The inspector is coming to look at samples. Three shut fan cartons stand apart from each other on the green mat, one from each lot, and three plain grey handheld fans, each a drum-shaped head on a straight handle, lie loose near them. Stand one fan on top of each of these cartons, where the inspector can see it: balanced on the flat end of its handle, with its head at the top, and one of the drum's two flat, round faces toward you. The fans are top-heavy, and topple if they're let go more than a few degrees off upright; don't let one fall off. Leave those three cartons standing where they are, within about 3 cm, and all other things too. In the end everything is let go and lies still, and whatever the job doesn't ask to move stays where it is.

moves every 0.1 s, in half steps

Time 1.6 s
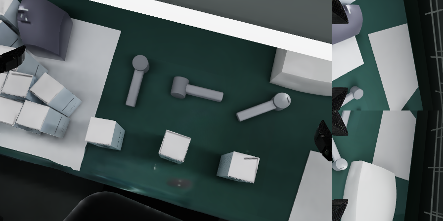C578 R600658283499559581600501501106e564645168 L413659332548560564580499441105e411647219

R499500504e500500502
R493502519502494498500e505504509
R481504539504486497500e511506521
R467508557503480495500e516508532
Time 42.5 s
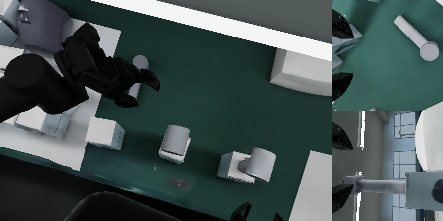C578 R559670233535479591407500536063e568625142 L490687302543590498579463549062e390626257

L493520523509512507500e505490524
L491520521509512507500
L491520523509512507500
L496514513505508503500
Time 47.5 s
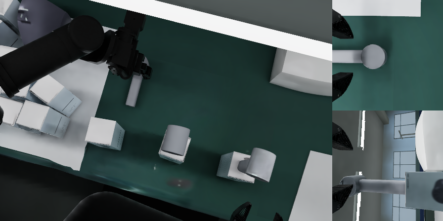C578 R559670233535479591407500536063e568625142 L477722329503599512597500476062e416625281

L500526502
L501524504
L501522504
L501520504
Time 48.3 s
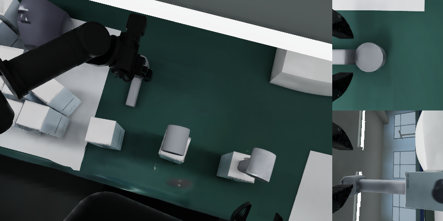C578 R559670233535479591407500536063e568625142 L478730330503599512597500476062e420627281

L503512504
L500508502
L500506502502502500488
L500508502502502500488
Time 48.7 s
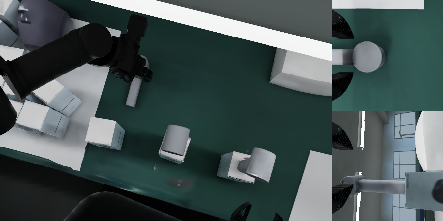C578 R559670233535479591407500536063e568625142 L478732331503599513597500475057e421627281

L500510500500500500491
L500510502
L500510502
L500510502
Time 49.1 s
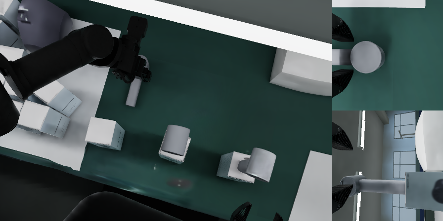C578 R559670233535479591407500536063e568625142 L478733331503599512597500475051e422628281

L502510502
L502510502
L500510502
L500510502
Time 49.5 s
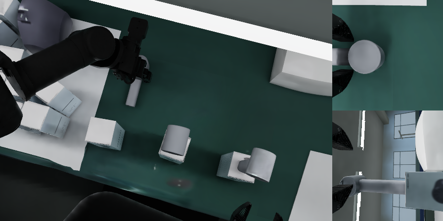C578 R559670233535479591407500536063e568625142 L478736331503599512597500475051e423628281

L500506502
L500502502500500500460
L500500502500500500460
L500500502500500500460
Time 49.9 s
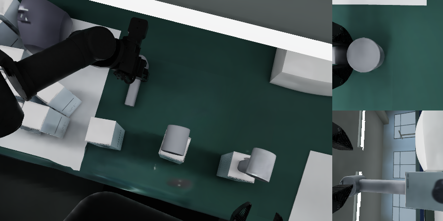C578 R559670233535479591407500536063e568625142 L478736331503599512597500475031e424628281

L500500500500500500470
L500500500500500500470
L500500500500500500470
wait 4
L502488498503494495490
L504476497507488493490
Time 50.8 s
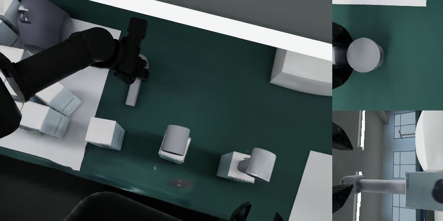C578 R559670233535479591407500536063e568625142 L478735331504599514597499478031e422628280

L502480498505490493490
L505480493505494491490
L503474494509492489490
L503472490511490488490
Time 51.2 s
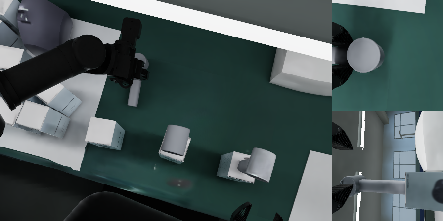C578 R559670233535479591407500536063e568625142 L479730330509598520598494483031e414629276

L504472487511490488490
L506472485510492486490
L502472486510492486490
L502474486512492486490
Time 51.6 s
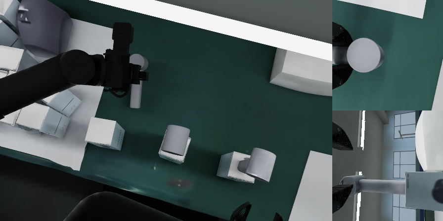C578 R559670233535479591407500536063e568625142 L480725328516595528598487489031e405629270

L504474485512492484490
L500484488507496491490
L499482490509496491490
L501474494514494486490
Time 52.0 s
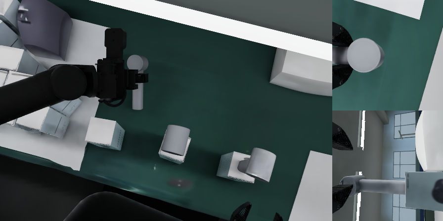C578 R559670233535479591407500536063e568625142 L480720326523590536597479491031e399628265

L496472486514494486490
L498476484513496488490
L498474488514496488490
L497472490516496486490
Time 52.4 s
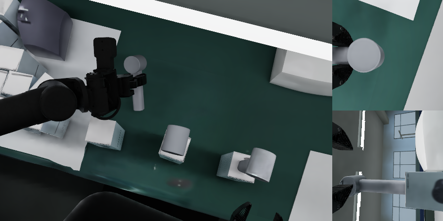C578 R559670233535479591407500536063e568625142 L480715324529584546595471491031e392626259

L492472489516496486490
L492476489513496488490
L493476491513496490490
L491472493517494490490
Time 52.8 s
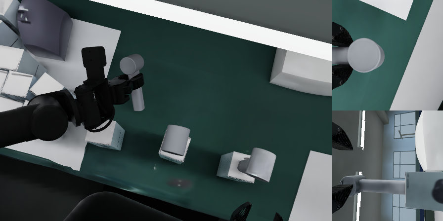C578 R559670233535479591407500536063e568625142 L479711322534577554593465491031e388625254

L491470493516494488490
L492474489514496488490
L489474491515496490490
L487474492515496492490
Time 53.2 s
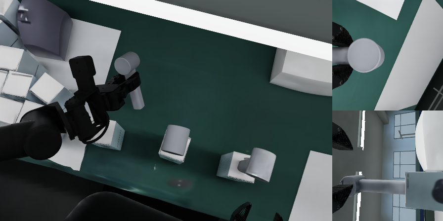C578 R559670233535479591407500536063e568625142 L477704321538565566590458489031e384623249

L487474492515496492490
L489474491515496492490
L491484491511498494490
L491484491509498495490
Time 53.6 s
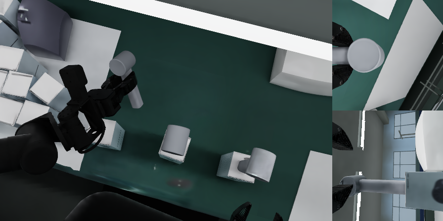C578 R559670233535479591407500536063e568625142 L475700320539557572588455487031e382622245

L489476493513496494490
L487472492515496494490
L488476489513496494490
L487480492514496496490
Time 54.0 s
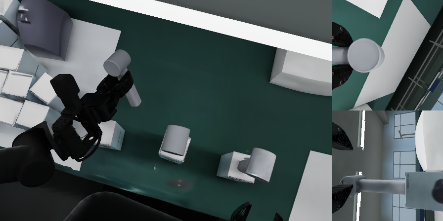C578 R559670233535479591407500536063e568625142 L473694319539547579587453485031e381622242

L487478492514496496490
L488478487512496496490
L488476487512496496490
L486476488514496496490
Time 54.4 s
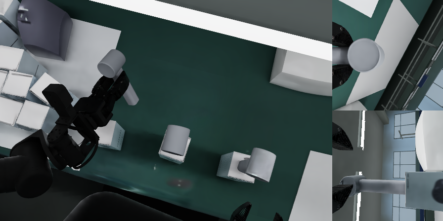C578 R559670233535479591407500536063e568625142 L470689317538538584586453482031e381622239

L486478490514496496490
L489486491510496497490
L488484489510496499490
L488478487510496499490
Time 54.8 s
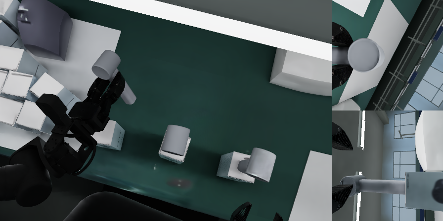C578 R559670233535479591407500536063e568625142 L468685315537530588586453480031e381623236

L488478484510496499490
L488478484512496498490
L488478486512496498490
L486478486512496498490
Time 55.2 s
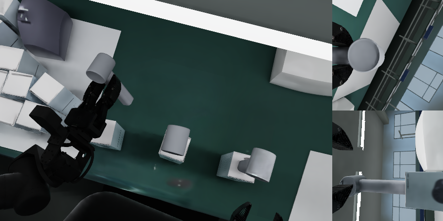C578 R559670233535479591407500536063e568625142 L466680312535522591586454478031e381624234

L491484491508496499490
L490486489508496501490
L490480485510496501490
L487480482510496501490
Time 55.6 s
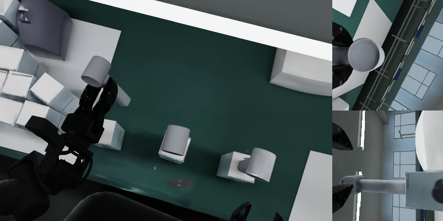C578 R559670233535479591407500536063e568625142 L465676309533516593587455477031e381624231

L489480481510496503490
L490480483510496503490
L490478483510496501490
L488478484510496501490
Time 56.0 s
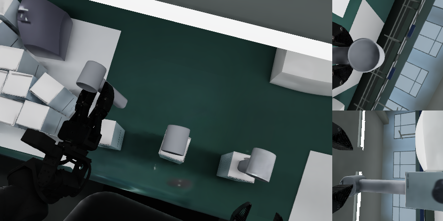C578 R559670233535479591407500536063e568625142 L463673306531511594588458476031e381624229

L490486487506496501490
L492488485506496503490
L493484481509496505490
L491486477509496505490
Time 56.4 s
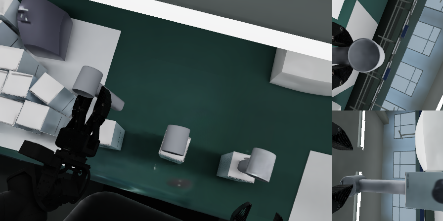C578 R559670233535479591407500536063e568625142 L462669301529505596589462476031e381625226

L491486477507496505490
L491484477507496505490
L493482477509496505490
L493484477509496505490
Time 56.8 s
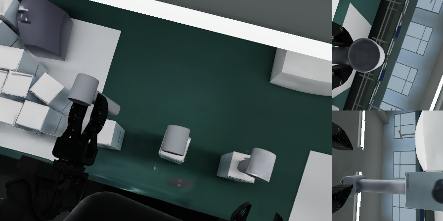C578 R559670233535479591407500536063e568625142 L460666296526501597591467476031e381624223

L493488479507496505490
L493492479505496507490
L495494476505496509490
L495492476505496509490
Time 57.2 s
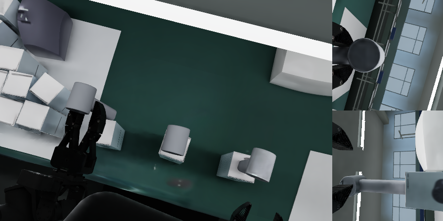C578 R559670233535479591407500536063e568625142 L459664291524498597594474477031e381624220

L495494478503496510490
L495494480503496508490
L498494482503496506490
L498494484503496506490
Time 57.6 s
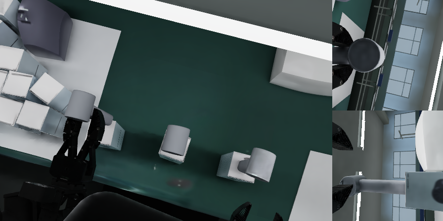C578 R559670233535479591407500536063e568625142 L459664288522498598595479478031e381623218

L496494486503498506490
L497496492
L497500494501498506490
L497502492501496508490e503498479
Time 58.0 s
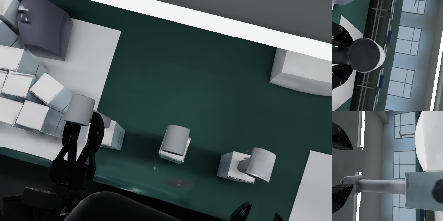C578 R559670233535479591407500536063e568625142 L458664285521497598597484479031e381622216

L499502490501496508490e505498475
L499502490501498508490
L499502492501498508490
L497502494501496508490
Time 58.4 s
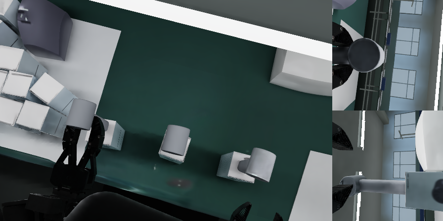C578 R559670233535479591407500536063e568625142 L458665283519498598598490481031e381622213

L497502494501496506490
L499500492501498506490
L499500494e505496475
L497502496501498506490e506498473
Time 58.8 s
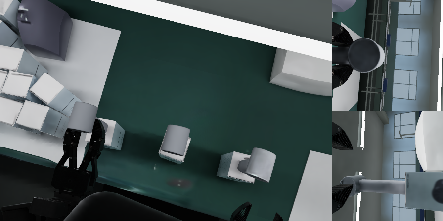C578 R559670233535479591407500536063e568625142 L458665282518499598598494482031e381621210

L495506497501496508490
L498508498499496508490
L498508498499496508490
hold
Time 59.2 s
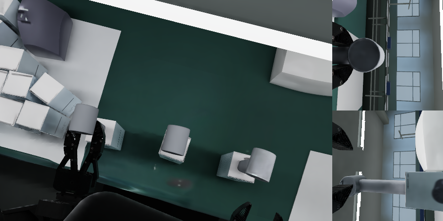C578 R559670233535479591407500536063e568625142 L458667281516500599599499484031e382621208

hold
L498496502
L498496500
hold
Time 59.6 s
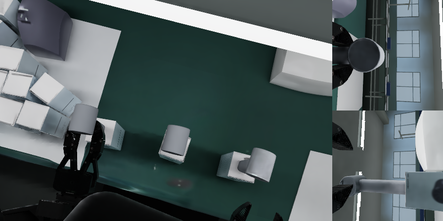C578 R559670233535479591407500536063e568625142 L458667281516500599599500484031e382621207

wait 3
L500504500
L500508500
L500510502
L502510502
L502510500
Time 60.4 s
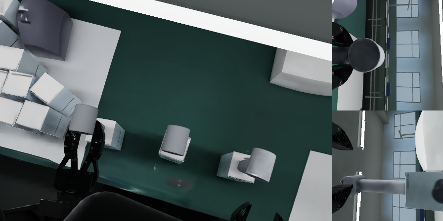C578 R559670233535479591407500536063e568625142 L458668281515500599599500485031e383622207

L502510498e508504485
L502512500e510504485
L498512500
L500508500
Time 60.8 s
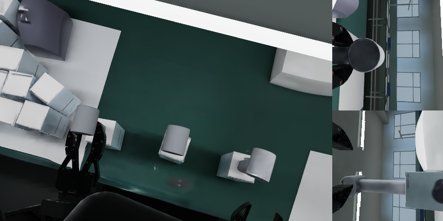C578 R559670233535479591407500536063e568625142 L458670281516500599599500484031e384623205

L500506500
L500508500
L502506500
L502504500
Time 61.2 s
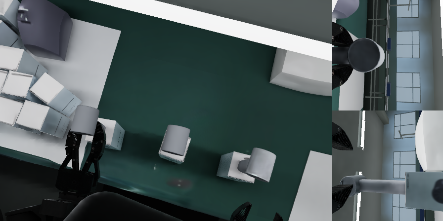C578 R559670233535479591407500536063e568625142 L457671281515500599599500485031e385624205

hold
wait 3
L502502500500500500520
L502502500500500500520
L502500500500500500518
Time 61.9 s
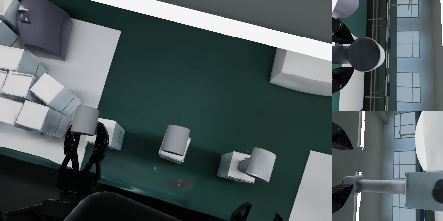C578 R559670233535479591407500536063e568625142 L458671281515500599599500485042e385624205

L500500500500500500508
hold
hold
hold
hold
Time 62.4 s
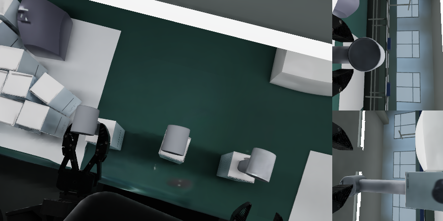C578 R559670233535479591407500536063e568625142 L458671281516500599599500484050e385624205

L498500488500500500513
L497500476500500500513
L494504469498500500510
L495504478
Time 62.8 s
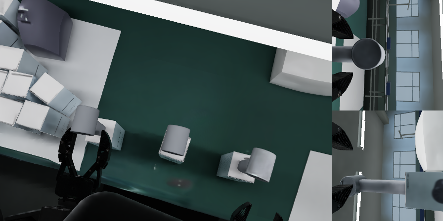C578 R559670233535479591407500536063e568625142 L458671277516500599599500484062e385623203

L495502478
L492500473
L492504469e506490471
L494504469e508490467
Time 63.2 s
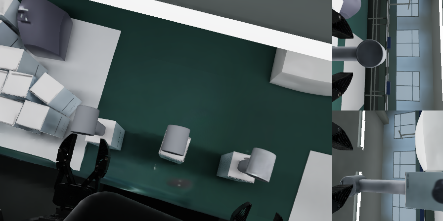C578 R559670233535479591407500536063e568625142 L457671272516500599599500484062e385622200

L492502471
L493502475
L493494477
L493486477
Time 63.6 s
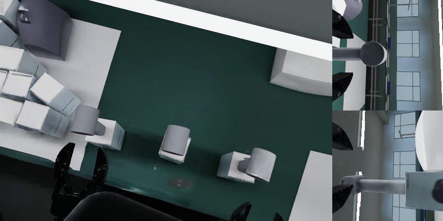C578 R559670233535479591407500536063e568625142 L456670267516500599599500484062e386620197

L493482477e498478474
L493482479e500476470
L491482479
L494476485
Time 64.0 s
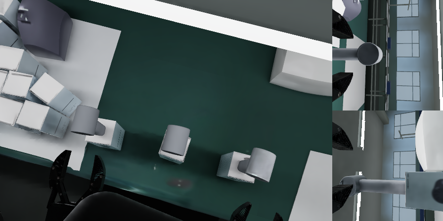C578 R559670233535479591407500536063e568625142 L455667263516500599599500484062e385616193

L494472489
L495474493
L497486496e500484484
L498496500e504492485
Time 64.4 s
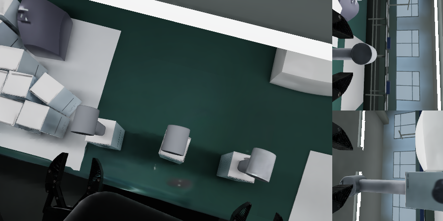C578 R559670233535479591407500536063e568625142 L455663261516500599599500484062e384613191

L496498501
hold
hold
hold
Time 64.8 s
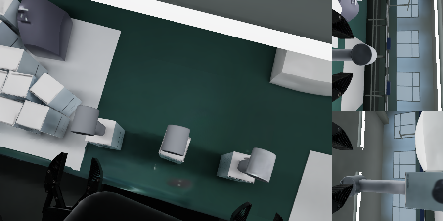C578 R559670233535479591407500536063e568625142 L455663261516500599599500484062e384612190

hold
hold
hold
hold
